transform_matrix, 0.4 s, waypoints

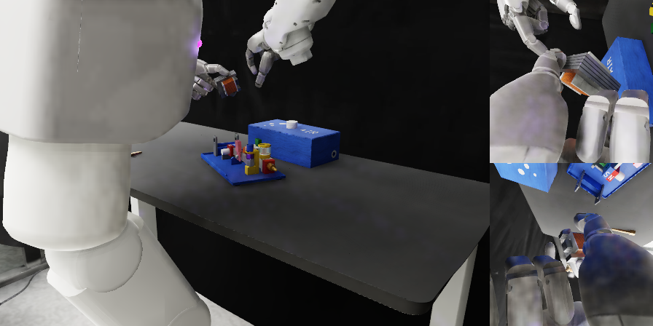R 443 -15 242, 38 33 -87, -56 -67 -50, 46, tips -46 -72 198, -43 -126 198, -19 -80 97, 0 -82 92, 20 -87 81. L 421 79 218, 11 -99 -12, 55 16 -82, 59, tips -50 68 199, -49 137 200, -17 78 100, 1 80 93, 21 82 84. Camera -416 -699 347, 73 62 -30, 65 -76 0
right matrix: 0.742 -0.555 0.376 0.443 -0.667 -0.668 0.330 -0.015 0.068 -0.496 -0.866 0.242; gripper: 0.046; thumb: -0.046 -0.072 0.198; index: -0.043 -0.126 0.198; middle: -0.019 -0.080 0.097; ring: 0.000 -0.082 0.092; little: 0.020 -0.087 0.081
left matrix: -0.828 0.550 0.107 0.421 -0.020 0.162 -0.987 0.079 -0.560 -0.819 -0.123 0.218; gripper: 0.059; thumb: -0.050 0.068 0.199; index: -0.049 0.137 0.200; middle: -0.017 0.078 0.100; ring: 0.001 0.080 0.093; little: 0.021 0.082 0.084

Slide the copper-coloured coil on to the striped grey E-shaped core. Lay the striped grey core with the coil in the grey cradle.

right matrix: 0.741 -0.556 0.376 0.443 -0.668 -0.667 0.330 -0.015 0.068 -0.495 -0.866 0.242; gripper: 0.048; middle: -0.019 -0.080 0.096; little: 0.020 -0.088 0.081
left matrix: -0.571 0.821 -0.024 0.439 0.286 0.171 -0.943 0.079 -0.770 -0.545 -0.332 0.184; gripper: 0.016
